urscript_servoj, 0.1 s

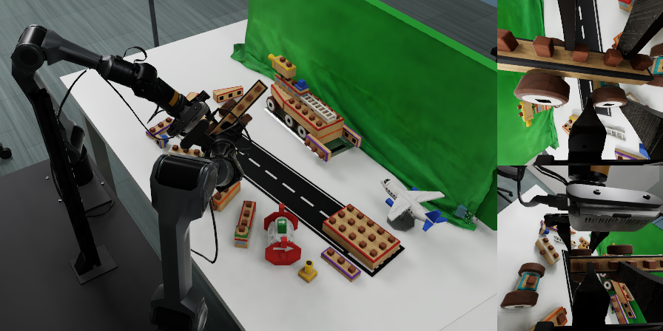R joints 39 101 -51 -42 -37 -17, 315 71 173, 43 86 -26, 71 -15 69, 45. L joints -29 79 -45 13 22 60, 320 151 128, 60 -21 -77, -78 4 -62, 51. Camera -192 -832 994, 41 62 -67, 84 -55 0
servoj([0.6784, 1.7612, -0.8867, -0.7332, -0.6507, -0.2962]) # right
rq_move(140) # right
servoj([-0.4988, 1.3713, -0.7839, 0.2211, 0.3912, 1.0405]) # left
rq_move(124) # left

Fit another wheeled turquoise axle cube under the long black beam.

servoj([0.6784, 1.7612, -0.8867, -0.7304, -0.6507, -0.2962]) # right
rq_move(255) # right
servoj([-0.5053, 1.3562, -0.7715, 0.2205, 0.4161, 1.0444]) # left
rq_move(228) # left
